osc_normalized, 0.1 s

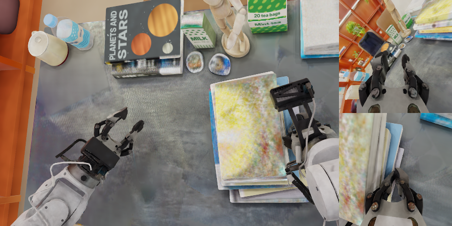R 375 -202 50, 43 29 -85, 34 -93 -14, 0. L 375 145 145, 80 -56 -20, -56 -60 -56, 34. Camera 300 -203 754, 13 38 -91, 6 -92 -38

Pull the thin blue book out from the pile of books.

[0.005, -0.009, 0.006, 0.000, 0.000, 0.000, 1.00, 0.000, 0.000, 0.000, 0.000, 0.000, 0.000, 0.44]
